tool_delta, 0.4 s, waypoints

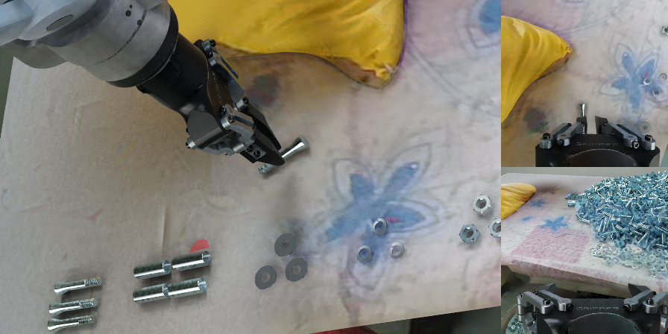R 106 600 183, -19 58 79, 98 3 21, 103. L -408 679 448, 1 100 -1, 24 -1 -97, 14. Camera 710, -47 74 48, 84 54 0

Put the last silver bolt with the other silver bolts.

L499490499502499495499
